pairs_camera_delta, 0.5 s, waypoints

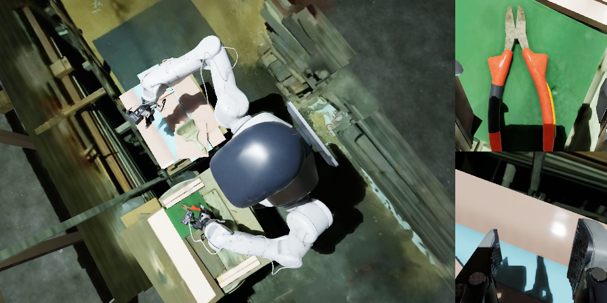R -452 -145 1142, -44 70 56, -80 -59 10, 53. L -179 328 1161, -60 -26 76, 53 -83 13, 93. Camera 1297, 0 -17 -99

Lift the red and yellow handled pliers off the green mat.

R: position x=+0 y=+0 z=+0 rotation rx=+0.0 ry=+0.0 rz=+0.1 grip=+1 | L: position x=-1 y=+22 z=+0 rotation rx=+0.0 ry=+0.1 rz=-0.2 grip=-1
